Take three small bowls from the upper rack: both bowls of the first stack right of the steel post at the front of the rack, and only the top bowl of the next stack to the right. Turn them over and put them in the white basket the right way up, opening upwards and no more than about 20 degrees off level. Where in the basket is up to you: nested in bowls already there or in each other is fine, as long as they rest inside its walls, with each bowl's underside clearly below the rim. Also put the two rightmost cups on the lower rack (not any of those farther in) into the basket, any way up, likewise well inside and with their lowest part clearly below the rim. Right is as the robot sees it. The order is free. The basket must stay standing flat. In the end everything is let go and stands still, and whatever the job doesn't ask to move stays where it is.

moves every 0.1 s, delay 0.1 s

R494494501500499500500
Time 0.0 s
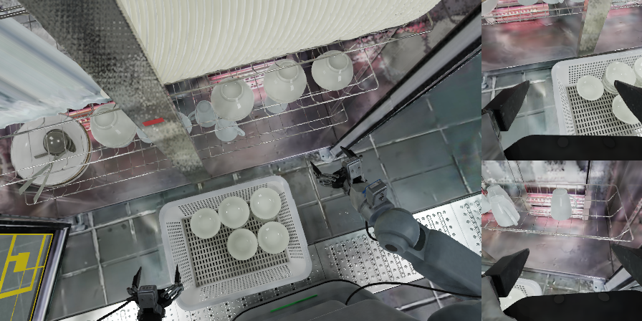C576 R559731315463552577590498544102e667699208 L444741237494562578600500507101e500695102

R488488502500498500500
R475474505501496501500e496503534
R466466507502495501500e491504547
R460458510503493501500
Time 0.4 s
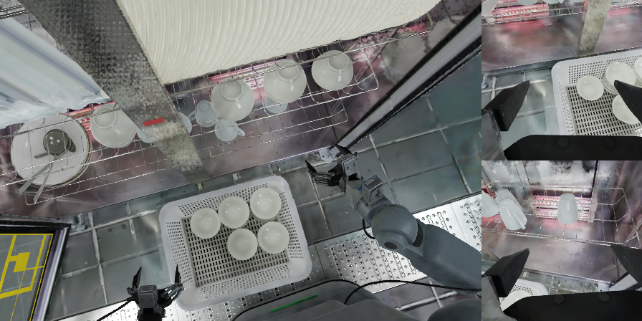C576 R553725316461552576589499547102e664700216 L444741237494562578600500507101e500695102

R456456509502492502500
R456454510503493502500e485486571
R459455512504493500500e485476573
R458456511503493500500
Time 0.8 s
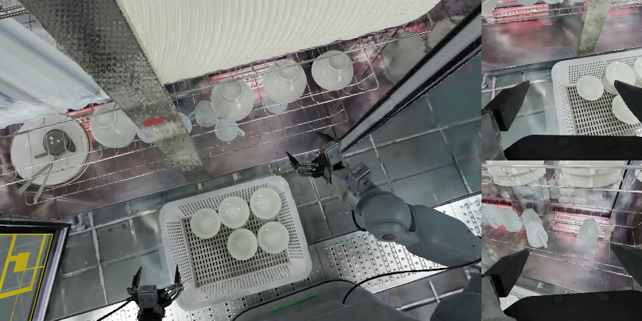C576 R536708318452550572583500555102e657700240 L444741237494562578600500507101e500695102

R459456512503493500500
R458456511503493501500e473472556
R460457512503494501500
R466466512502496501500
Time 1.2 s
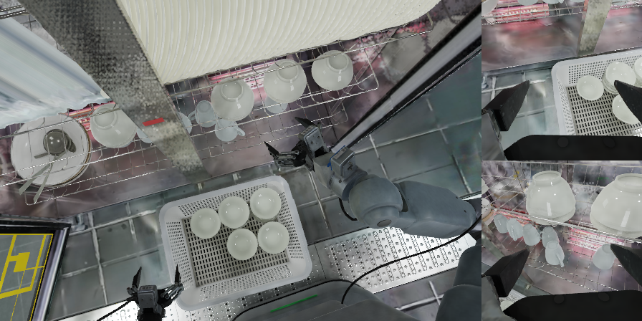C576 R519692321444547568577499563102e648691263 L444741237494562578600500507101e500695102

R473475511502497500500e480477530
R483488511e491478520
R489494511
R492500509
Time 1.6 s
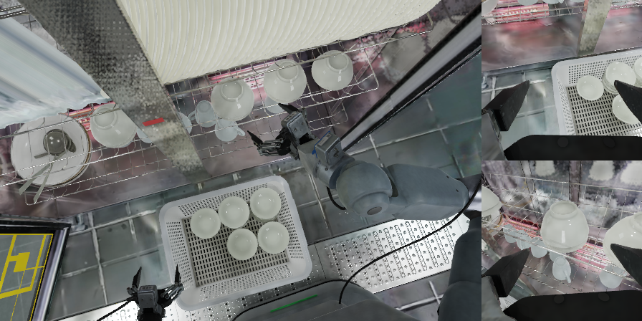C576 R509683325442546567575498566102e640682274 L444741237494562578600500507101e500695102

R492500507e500484508
R493500508e503478509
R496500508
R497501506
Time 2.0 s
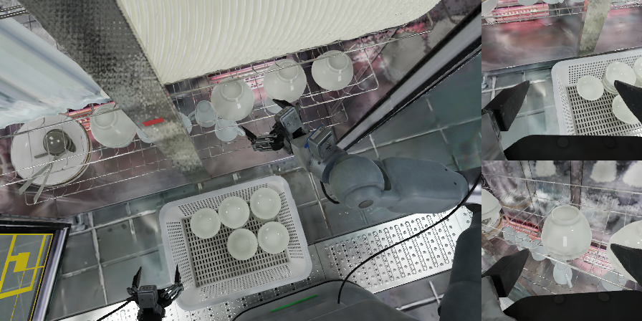C576 R506683328442546567575498566102e639677278 L444741237494562578600500507101e500695102

R496500505e503483505
R495499505e503478507
R498499506
R498501504
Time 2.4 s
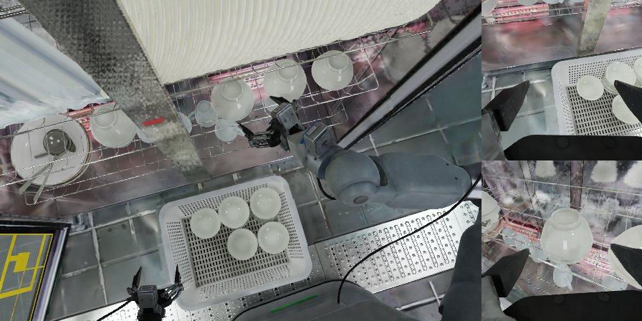C576 R504683330442546567575498566102e639672280 L444741237494562578600500507101e500695102

R498501503e504483503
R498500502e504483503
R502499503
hold
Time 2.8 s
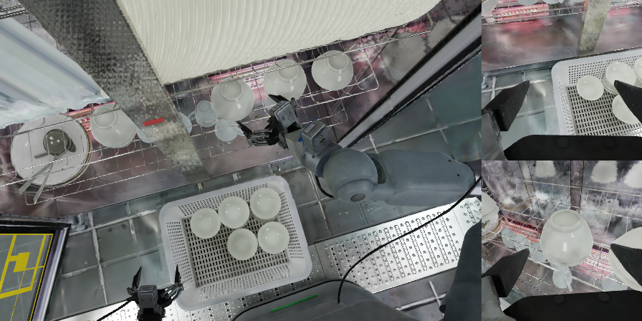C576 R504683331442546567575498566102e640667281 L444741237494562578600500507101e500695102

hold
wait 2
R496502504500500501500 L502499502501500500460
R492505508 L505498503501501500460
R485510515501500501500 L510496506503502499460e491488492
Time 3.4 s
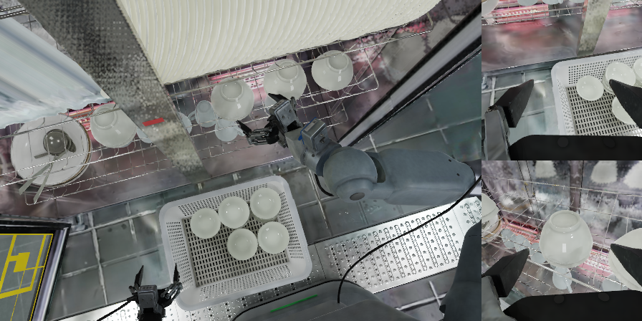C576 R503683332441545567575498566102e639667281 L444740237495562578600500507083e500694102

R480514519502500502500e488496508 L514493509504503499460e489484490
R480517521502500502500e487495509 L517495508504503499469
R481516522 L518493510505503499481
R484514517 L517493510505503499494e493490494
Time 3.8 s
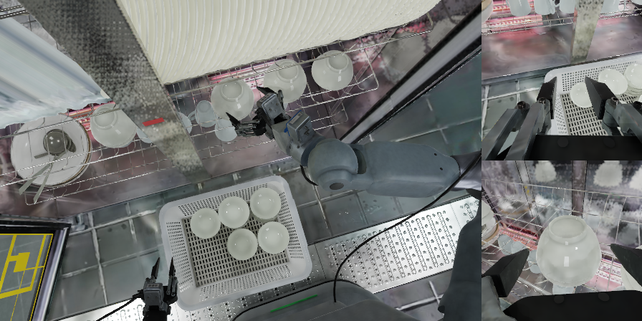C576 R496688339440542568575499567102e635667284 L449738241498557582600499503034e497691099

R488512514 L517493510505503499500e489488493
R492510510 L519495509504503499500
R494510507 L519494510504503498500
R495507504e497494503 L518492511505503499500e494497498
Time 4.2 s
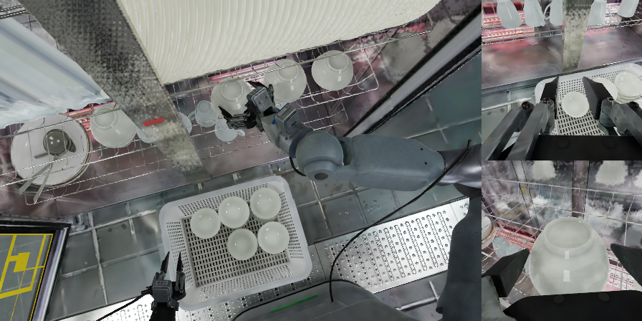C576 R491692344440541569575498566102e630668286 L456735245502551586600497499030e496688098

R497505503e499493503 L517491511505503499500e493496498
R498501501 L518493510505503499500
L517493511505503499500
R498500500501500501460 L517493511505503498500
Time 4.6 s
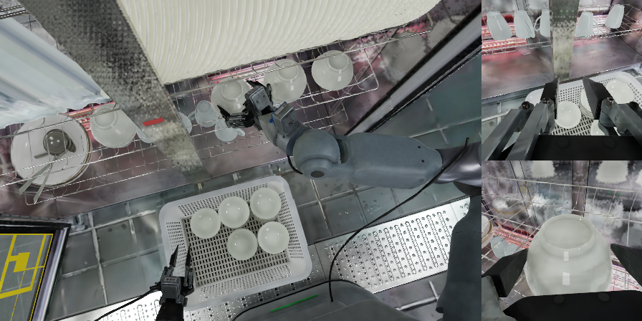C576 R491694345440542569575498566102e629667286 L463732249506545589600496495030e494688098

R498500500501500501460 L517491511505503499500e492500500
R498502499500500500460e500494502 L517492511505503499500e491499500
R498501499500499500460e499493502 L519493510505504499500
R499496499500499500460 L518493511505503498500
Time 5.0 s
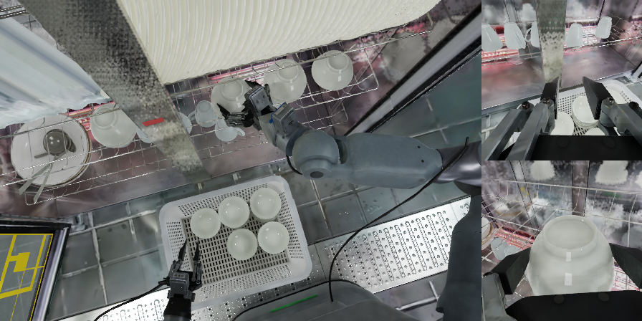C576 R490693345440541569575499566095e629666287 L470728253511539592599495491030e493688098

R500491500 L517493511505503498500
R501479501 L516492511505503499500
R501468501 L516493511505503499500e492504503
R504464498 L516492511505503499500e492504503
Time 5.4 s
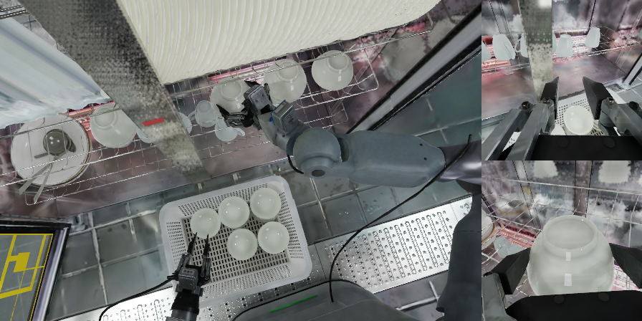C576 R490690344440542567574499567095e629663287 L477725258515532594599494486030e492691100

R508470494 L517493511505503499500
R513480485500501502490 L516493511505503499500
R516486479499501503490e519490493 L516493511505503498500
R516491472497500505490e523493490 L516493511505502499500
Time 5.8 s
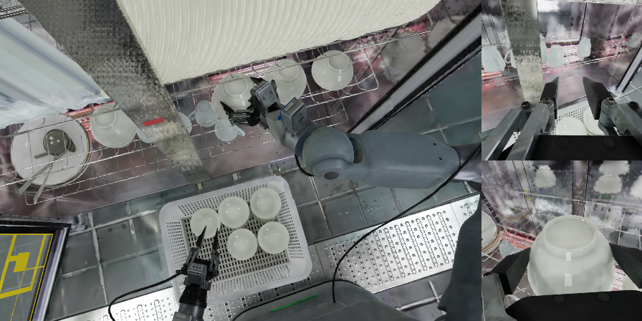C576 R494681340440542568575501566095e633660286 L483722262520525595598494481030e490693101

R516492470496500506490 L517493511505503499500
R516494468495500507490 L516493510506503498500e493507506
R516495468495500508490 L514493510506503499500e492507506
R516495468495500508490 L513496509504503499500
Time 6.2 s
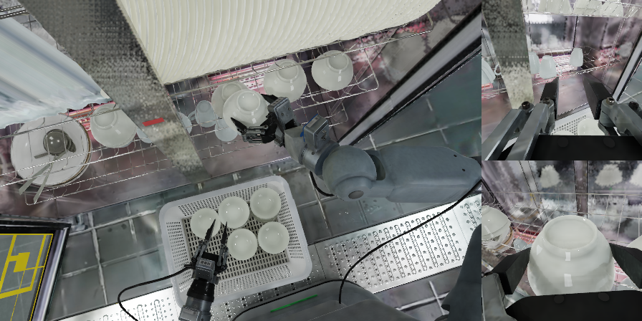C576 R500679329436542565575512565095e642659282 L490719266524517596597494477030e489697104

R516495467495500507490 L512495508505503499500
R515494467495500507490 L512495507505503499500
R516494468495500507490e523507480 L511497507505503499500
R512500471494500508490e521509480 L510496507505503499500
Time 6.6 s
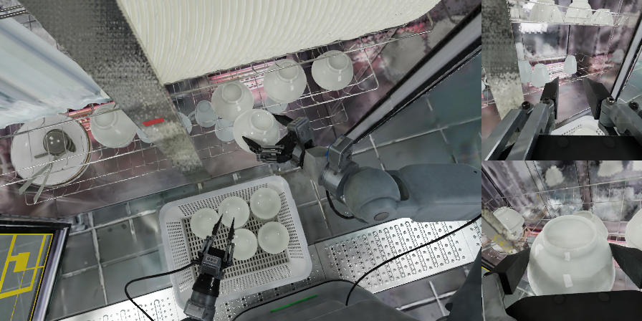C576 R507678316433541562573524564095e651660275 L495716269528510595596494473030e488700106

R508505474493500510490 L509497506505503499500
R499515479491500511490 L508496506505503499500
R494523484490500512490 L507497505505502498500
R491528488489500513490 L506497505505502498500
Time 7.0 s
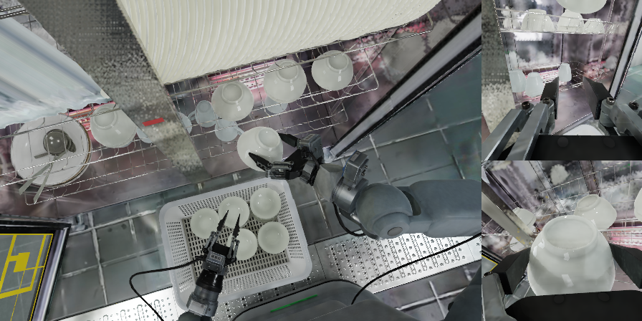C576 R509681307427537557568542560095e657664268 L498715271532503595595495468030e487703109

R492530490488501513490 L506499504505503499500e494506507
R492527493488501513490 L506498504505503499500e492506507
R492525493488501513490 L506499504504503499500
R494521495488501513490 L506499504504503499500
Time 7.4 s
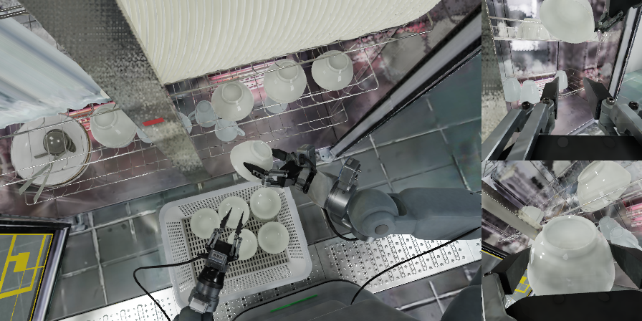C576 R505691303420531552558563551095e659670264 L501713272535496593593495465030e486706112

R494519495488501513490e503519488 L505498504505503499500
R496516497488501513490e502518488 L505499503505503499500
R496514497488501514490 L504499503505503499500
R497511499489501513490 L504499503505503499500
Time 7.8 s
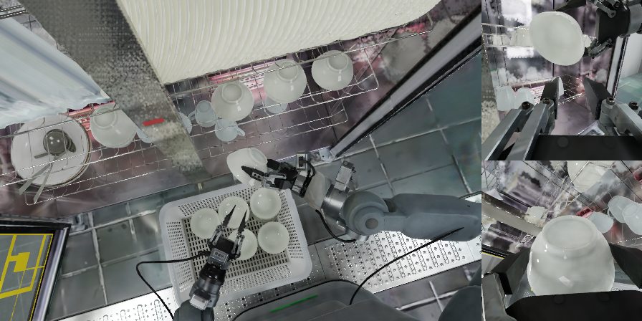C576 R503698301415524547544581538095e660676260 L503712273539489591592497460030e484709115

R497510498488501513490 L504499503505503499500
R497508499488501514490 L505499503505503499500
R497508499489501513490 L505499504505503499500
R498509500489501512490 L504499504504503499500
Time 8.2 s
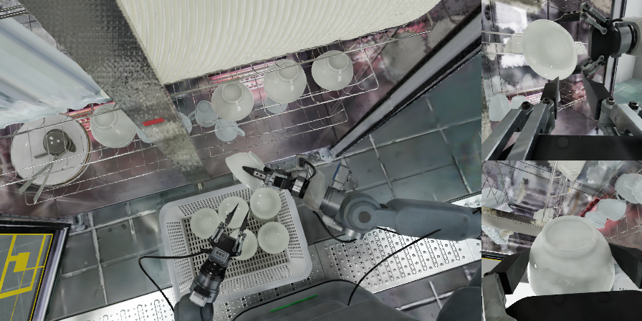C576 R501702299411515544527594522095e660681257 L505711274543482589590499456030e483711118

R498507500491501511490 L503499503504502499500
R499505500493501508490 L503499502503502499500
R499504499494501508490 L503500502502502499500
R498503499494501509490e497515491 L502499502503502499500
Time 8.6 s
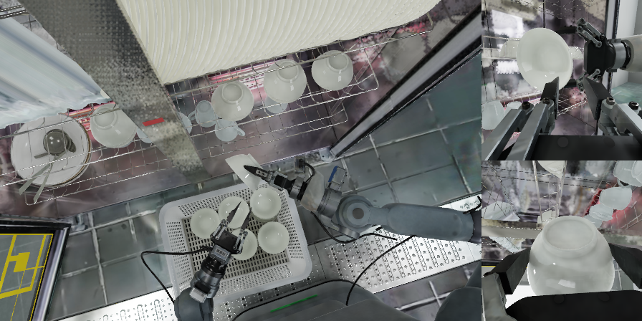C576 R501705299410508543514599510095e659686254 L506710275545477586588500453030e483714121

R498505499493500508490 L502499502503501499500
R499504500495500506490 L502500502502501499500
R499502501496501505490 L503499502502501500500
R499501500498501503490
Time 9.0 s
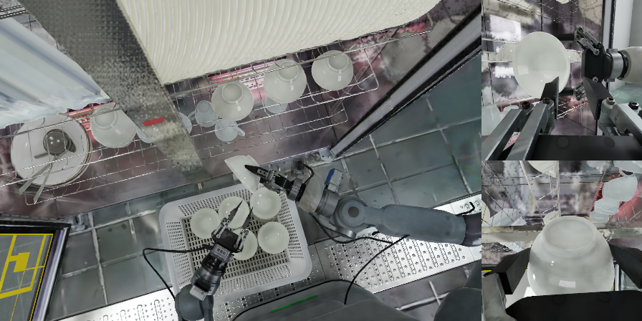C576 R500706299410503543504600501095e658690252 L507710276547474584588500452030e482715123

hold
R500497501
R500497501
R500497500
hold
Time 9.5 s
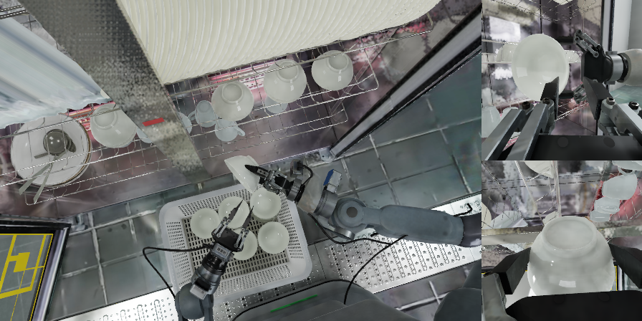C576 R500707299410502543502600500095e658691252 L507710276547473584587501452030e482716123

hold
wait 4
L501499504
L503497508
L505494513500501499500
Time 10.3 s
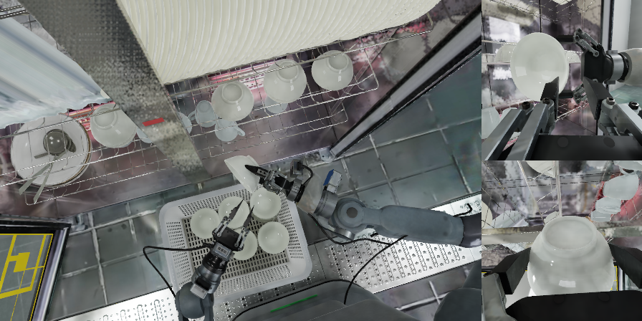C576 R500706299410502543502600500095e658691251 L508710277547473584587501451030e482716124

L507492517
L506493516
L506495512
L504497509
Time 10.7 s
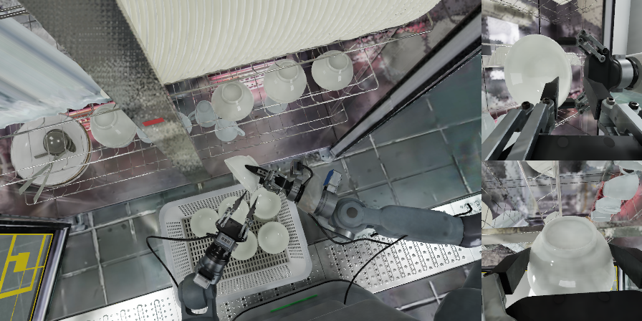C576 R500706299410502543502600500095e658691251 L511707282548472583587501450030e482720129

L504497508e492502506
L502498506e491501505
L502499503
L500500501500500500469
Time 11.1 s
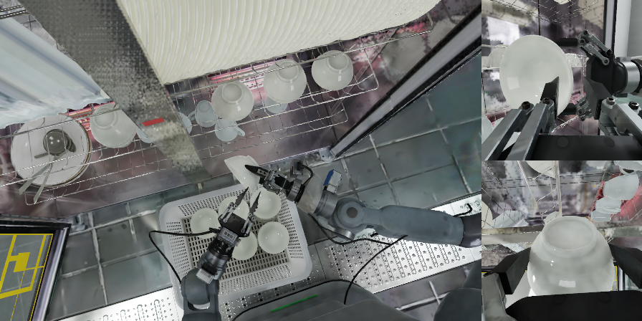C576 R500706299410502543502600500095e658691251 L512706285548472583587501451030e481721131

L499501500500500500469
L499501500500500500480
R499501500
hold
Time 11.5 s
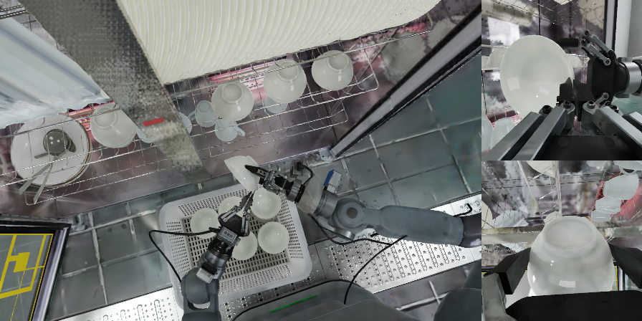C576 R500706299410502543502600500095e658691251 L512706285547472583587501451003e481721132

L500500499e493498499
R499500499500500500514 L500500499e493498499
R499500500500500500507
R503500501500500500506 L496500496
R507500503 L492501493
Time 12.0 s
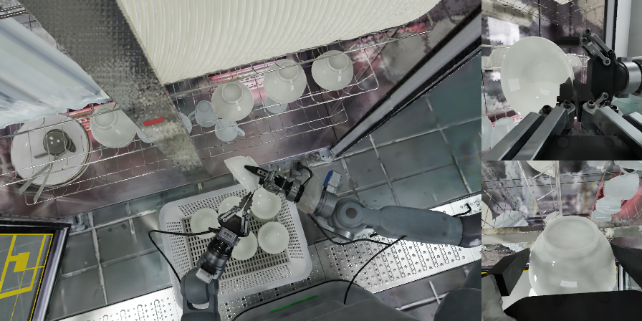C576 R500706299410502543502600500100e658691251 L512706285548472583587500450002e479720131

R515501507 L485507489498500503498
R520502509 L481513486497500505498
R521502510500500498500 L481520486494500509498
R520500511501500496500 L483526488492501512498
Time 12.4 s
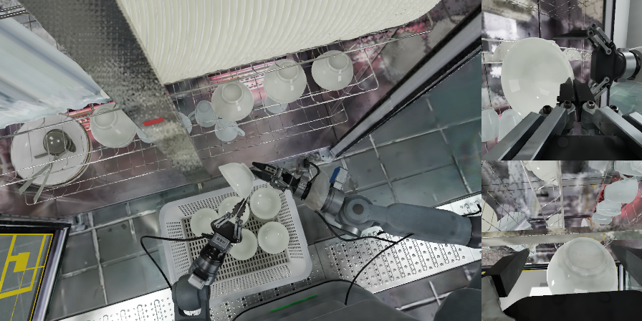C576 R505705301410501543501600501101e661687250 L507711281550478584586503449002e475717127

R512493512503500493500 L483528489492501513498
R505488512505500490500 L483528489492501514498
R500482511506500489500 L484529489491501514498
R498481511507500487500 L484528489492501513498
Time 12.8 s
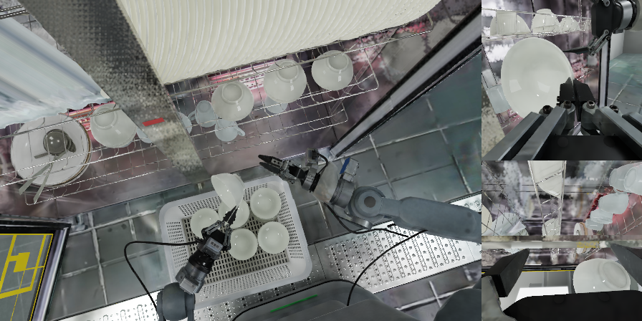C576 R509703306410509543513599505101e665680251 L501724276554499584584512447002e467710123

R497479512508500487500 L484527489492501513498
R497478512508500488500 L484529489491501514498
R498480512507500488500e495496510 L484528490492501514498
R497480511507500487500e492498512 L485527490492502513498e488490498
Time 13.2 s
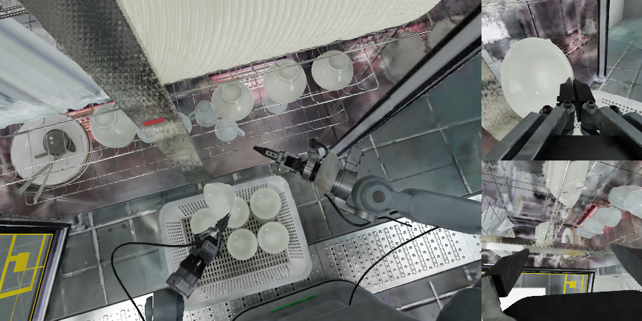C576 R508696310413521545531594515101e664676255 L495738271554521582579521443002e461705120

R496480511507500488500 L484528490492502513498
R496479510508500488500 L484527491492501513498
R497483510507500487500 L485528490492501513498
R497483509507500487500 L486527490492502514498
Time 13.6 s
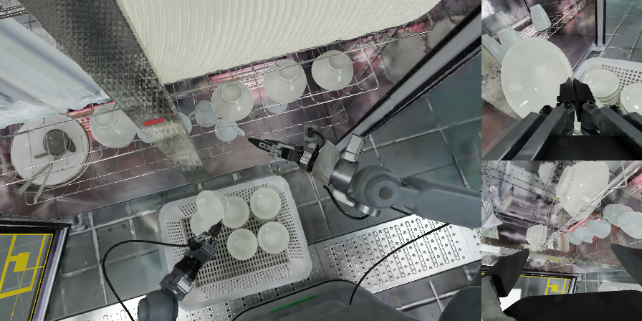C576 R507689315418533548547585523101e660675261 L489751267550541576573528438002e456701120

R498485509507500488500 L486527490492502514498
R498486508508500488500 L486526491492502513498
R498489508507500487500 L487527491492502513498
R498491507507500487500 L487526493492502513498
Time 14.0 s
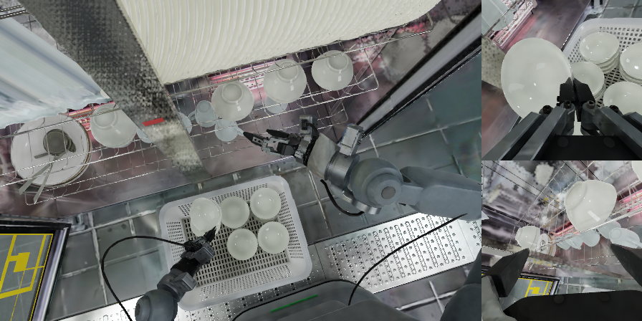C576 R505684318425542551562572531101e654672269 L482765261542560568565533432002e451697121

R498495508507500487500 L488522494492502513498
R497500508507500487500 L489519495493502513498
R497503509506501488500 L492516496493502513498
R497505509506501488500 L493514496492502513498
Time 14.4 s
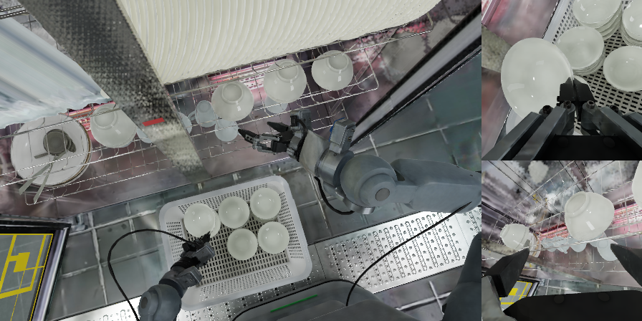C576 R504682320433549556573556538101e645669277 L477776257530575559557535426002e445696125

R498505508506500487500e478499514 L495510498492503513498
R498505507506500487500e478498514 L495508500493503514498
R498504507506501488500 L497507501494503512498
R498505507507501488500 L499506501494502510498
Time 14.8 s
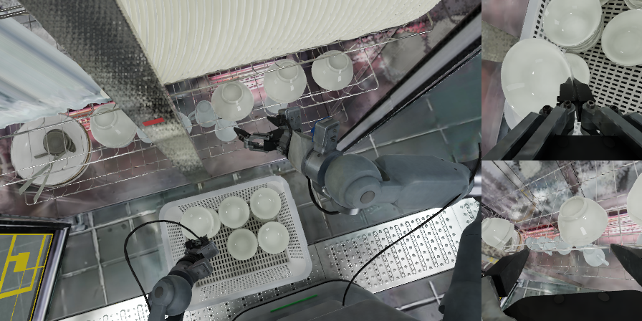C576 R503684323443555561582539542101e636668283 L473783255516587547549535420002e441698131

R498505507506500488500 L499506502496502507498e503513512
R498506507506500487500 L501506504499502504498e509514505
R499504508506501488500 L502507504
R499504506505501489500e484477510 L501506503
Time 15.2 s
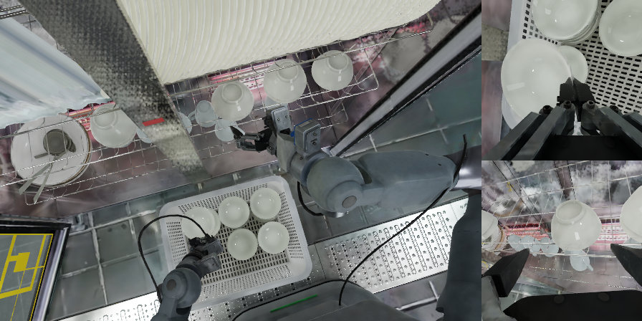C576 R501685325452558566587521545101e628664287 L473786254509590542544534417002e442702136

R500503505504500492500e491474508 L500504503
R501503506504500493500 L500503503e511509498
R501505505504501492500 L500504504e514511497
R500504505504501492500 L501505502
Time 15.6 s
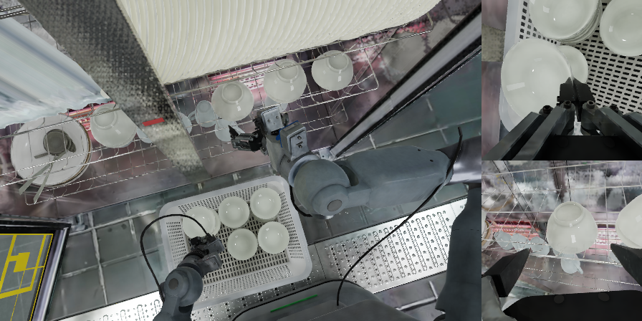C576 R501687327459559570589508546101e623657290 L474788255509590542544535417002e444704136

R500502504503500494500e491475505 L499504501
R501502504502501495500e494471504 L499503501
R502500504502501496500 L500501502e508506498
R502502502 Le508505498
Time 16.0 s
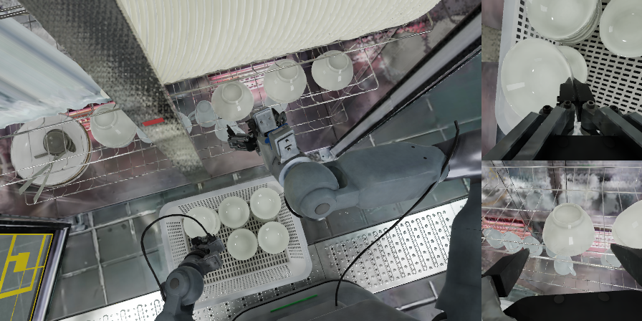C576 R500687328463559572589500546101e619650292 L474790255509590542544535417002e447706135

R503502502
R503502502 L498499501
R503502502
R502502501
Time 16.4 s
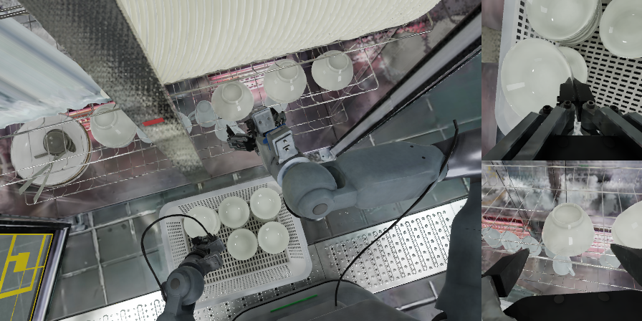C576 R500687328464559572589499546101e619649292 L474790255509590542544535417002e448707135

R502501501
hold
hold
hold
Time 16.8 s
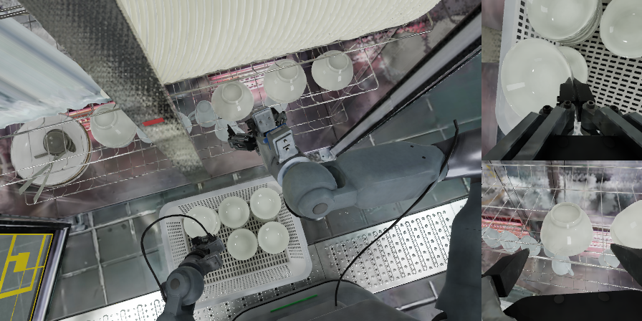C576 R500688328464559573589498545101e619649292 L474790255509590543544535417002e448707135

hold
R497503505 L500505500
R495505509 L500511500
R490510518 L501522499499501500498
R486515523e492494502 L502530499499502500498
R487518527e491493502 L501532500e516513502
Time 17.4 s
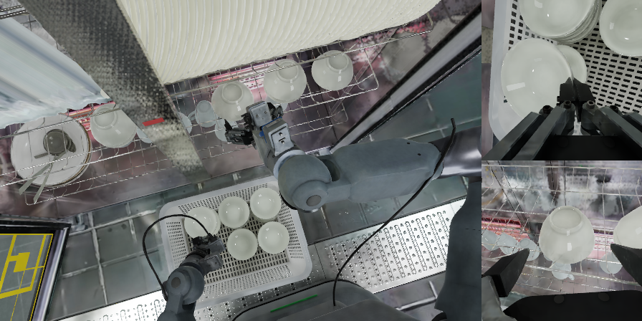C576 R498690333464559572589498545101e618650293 L474796255509590543542535417002e450708135

R488515528 L501531500500502500498e516513502
R489514523 L503525500
R491514517 L501521499
R493512511 L503514502
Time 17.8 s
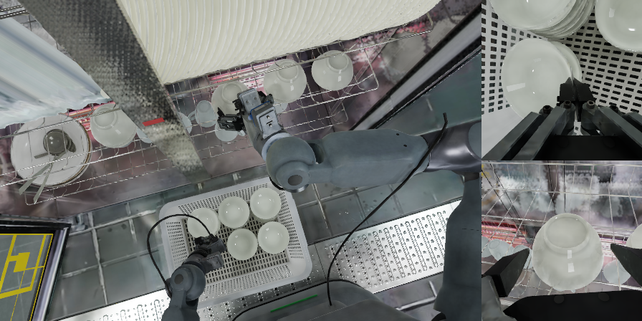C576 R493696343465559573589498545101e614649294 L474807255510590542540535416002e454712136

R495509508 L502511502
R495506504 L501507502
R496505503 L501505502
R497503501 L501502502
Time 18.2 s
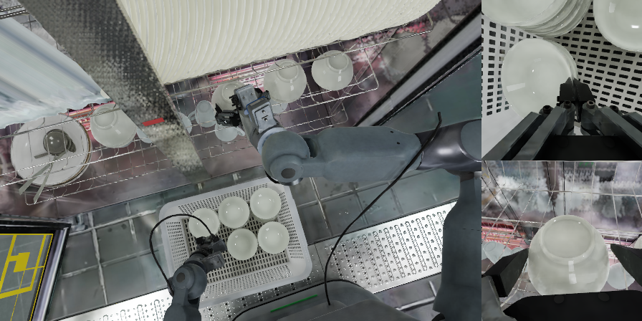C576 R492699346465559573589498545101e613650294 L475811255510590542540535416002e456713137

R498502500 L502501502
R498502499500499500460 L501500502500500500520
R498502499500499500460e499495500 L502501502500500500520
R499502499500500500460e499494500 L501501502500500500516
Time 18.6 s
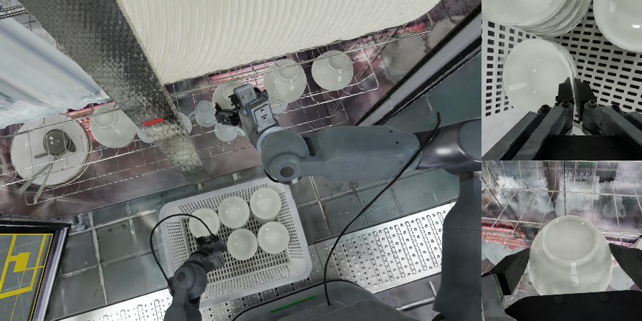C576 R491699347465559573589498545097e612650294 L475811255510590542540535416011e456714137

R499502499500500500460 L502501500500500500505
R499498499499500500460 L501496499
R499494499 L501492498
R499483499 L500481495
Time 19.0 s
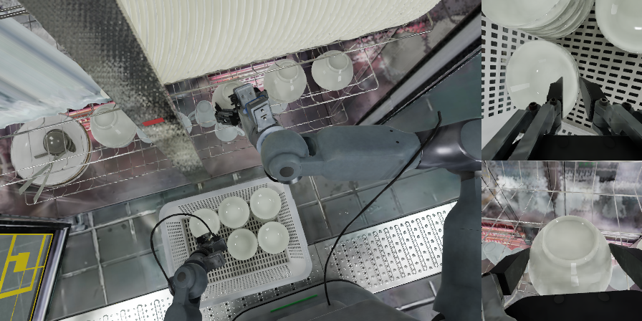C576 R492699347465559572589498545097e612649294 L475810255510590543540536416021e455713137

R499474500 L498474492
R499467498 L500468495501500498508
R501468495 L503466496502500497508
R504475488500499504490 L506466500503499495506
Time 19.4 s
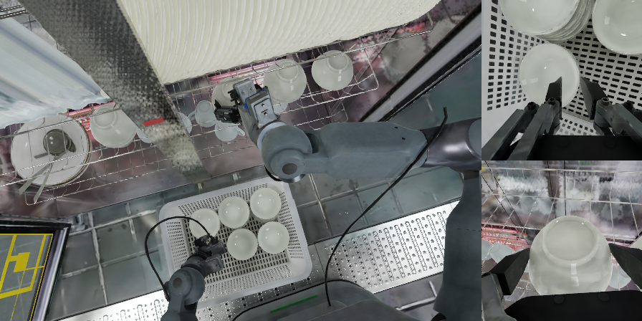C576 R492692345465560572589498545097e613646294 L475799253511589543541535416025e453709133

R506480483499499505490 L510467504505499492500
R508489477497499506490 L511468507506499491500
R507491473497499507490 L510469507507498490500
R510493473497499507490 L511468508507498490500
